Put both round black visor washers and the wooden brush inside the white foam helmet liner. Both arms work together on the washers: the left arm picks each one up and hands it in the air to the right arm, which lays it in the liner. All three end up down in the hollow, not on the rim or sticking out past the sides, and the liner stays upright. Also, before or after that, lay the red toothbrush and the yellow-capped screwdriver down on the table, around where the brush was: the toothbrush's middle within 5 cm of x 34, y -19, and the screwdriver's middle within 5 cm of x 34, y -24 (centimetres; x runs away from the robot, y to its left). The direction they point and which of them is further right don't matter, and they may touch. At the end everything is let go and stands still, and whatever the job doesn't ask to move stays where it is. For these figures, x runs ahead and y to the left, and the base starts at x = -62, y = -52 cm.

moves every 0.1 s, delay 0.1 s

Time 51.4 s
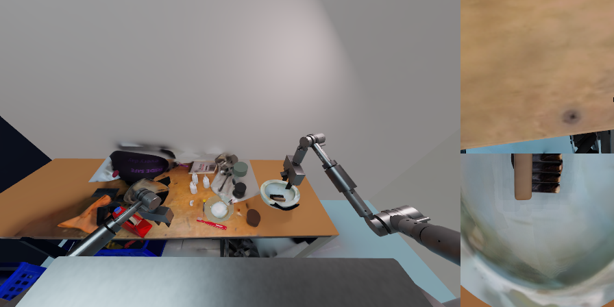C539 R585654371500600500503500600053e627608297 L408692329500600500599500485055e373621246 E500539

L543476499500526500500
L555484499501531500500
L561489498501531500500
L562490498500531500500
L562489499500531500500
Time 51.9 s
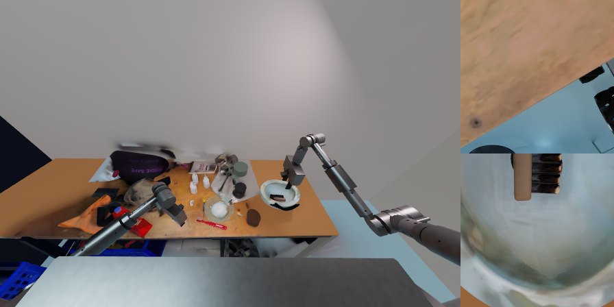C539 R585654371500600500503500600053e627608296 L437681328500600501577500436060e379621260 E500539

L562489499500531500500
L563490498500531500500
L563489498501531500500
L563489499501531500500
L563489499500530499500
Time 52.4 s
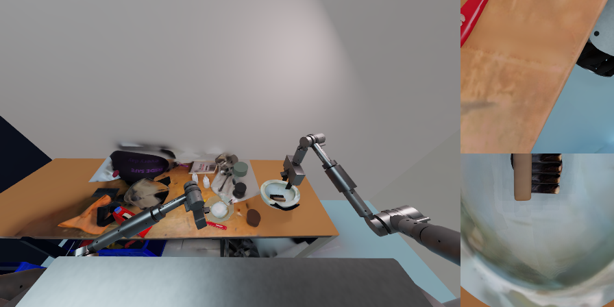C539 R585654371500600500503500600053e627608296 L466677327500600500534500406060e392620277 E500539

L563489498500530499500
L560489498501529500500
L557489498501528500500
L542492499500520500500
L528494500500513500500
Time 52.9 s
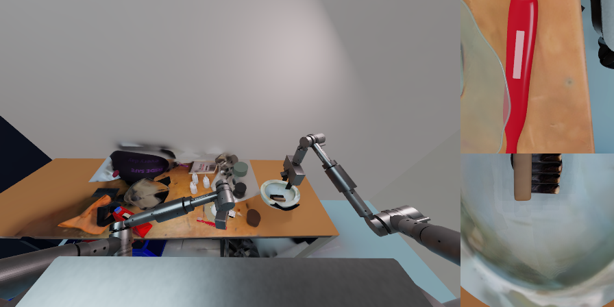C539 R585654370500600500503500600053e627608296 L496672325501600500482500402060e412613292 E500539

L513497500500506500500
L504499501
hold
hold
hold
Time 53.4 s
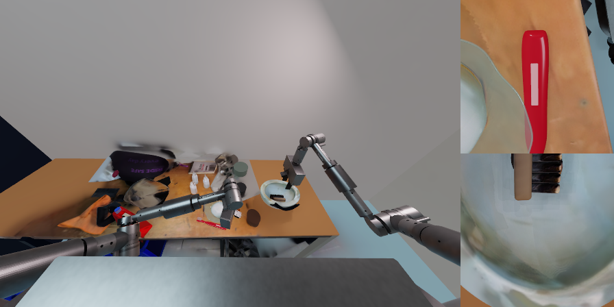C539 R585654370500600500503500600053e627608296 L501671326500600500474500403060e416611295 E500539

hold
L496507501500500500471
L493515501500500500471
L487531502500500500487
L483543504
L486546503
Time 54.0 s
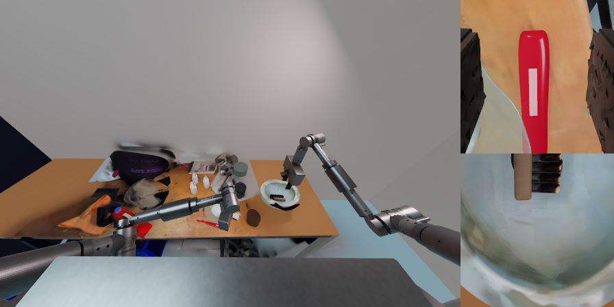C539 R585654371500600500503500600053e627608296 L498680326501600500474500403033e414612293 E500539

L493544501
L497534500
L499524499
L500519500
L500518500
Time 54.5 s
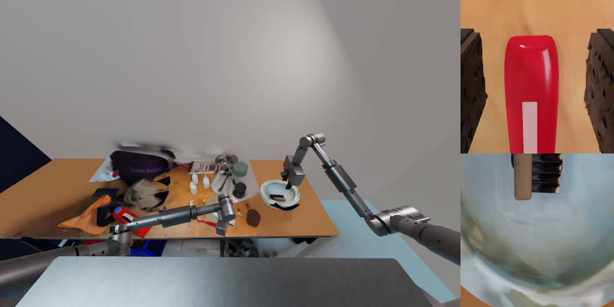C539 R585654370500600500503500600053e627608296 L495698327501600500474500403032e412614290 E500539

L500509500
L500502499
hold
hold
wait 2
L500501500500500500469
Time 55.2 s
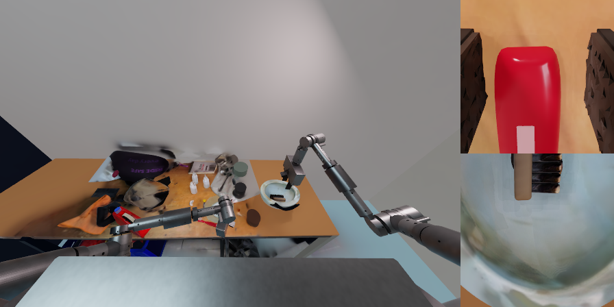C539 R585654370500600500503500600053e627608296 L495702327500600500474500403032e413614290 E500539

L500502500500500500469
L501501500500500500481
L501500500500500500481
L500500500500500500481
hold
L498494495
L496487490
